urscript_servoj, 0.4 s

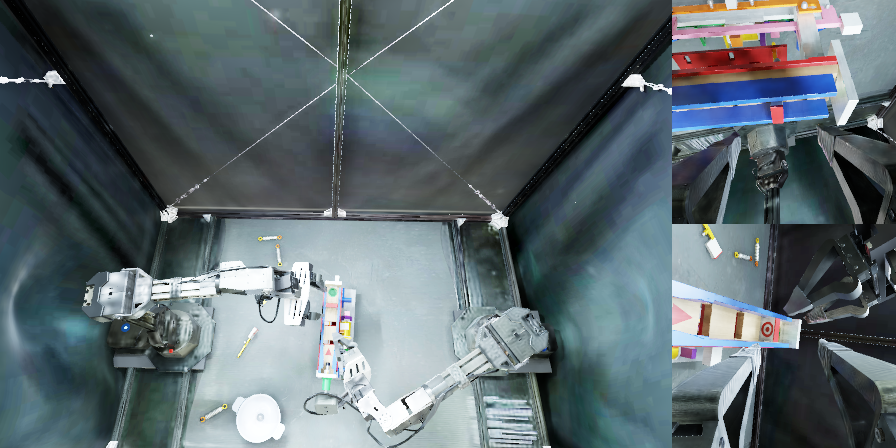R joints 31 14 -5 -66 86 15, -55 -6 288, 77 49 -41, 40 13 91, 40. L joints 7 -6 7 -1 59 -167, 47 33 262, 4 -50 -87, 99 -9 10, 54. Camera -219 19 1244, 45 -2 -89, 1 -100 2
servoj([0.5435, 0.2374, -0.0859, -1.1585, 1.4993, 0.2602]) # right
rq_move(94) # right
servoj([0.1226, -0.0997, 0.1229, -0.0147, 1.0259, -2.9130]) # left
rq_move(38) # left

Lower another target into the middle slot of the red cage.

servoj([0.1269, -0.1799, 0.1944, 0.0417, 1.0806, -2.6449]) # left
rq_move(36) # left
